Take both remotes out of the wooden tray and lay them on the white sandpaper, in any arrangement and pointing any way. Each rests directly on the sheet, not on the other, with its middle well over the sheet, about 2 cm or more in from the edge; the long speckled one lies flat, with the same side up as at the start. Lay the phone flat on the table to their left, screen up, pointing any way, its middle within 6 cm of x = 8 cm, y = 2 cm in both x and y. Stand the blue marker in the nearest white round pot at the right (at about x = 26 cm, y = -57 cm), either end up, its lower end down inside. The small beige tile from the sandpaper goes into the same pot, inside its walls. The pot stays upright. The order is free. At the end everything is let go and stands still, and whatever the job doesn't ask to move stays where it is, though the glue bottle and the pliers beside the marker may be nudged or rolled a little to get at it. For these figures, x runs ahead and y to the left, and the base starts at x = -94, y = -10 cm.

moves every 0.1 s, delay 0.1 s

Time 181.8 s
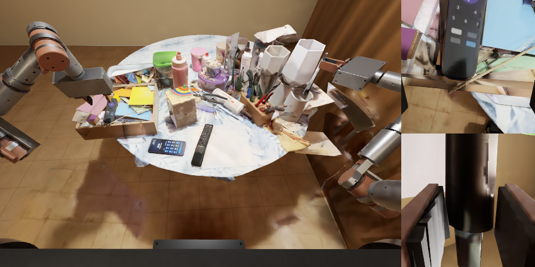C552 R614585401443515581418501443023e620629301 L403616379492595529598501521060e355591324 E500554

R500501502
hold
hold
hold
R500510500
R500521500
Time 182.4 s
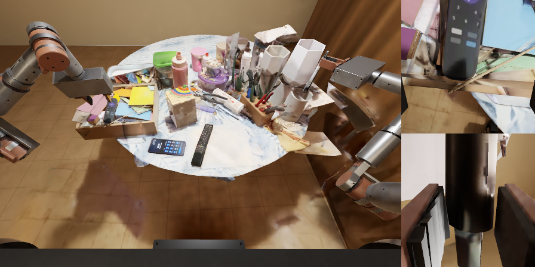C552 R614586401444514582417501444023e618631299 L403616379492595529598501521060e355591324 E500554

R499533499
R499539499
R499542499
R500542500
R500540500
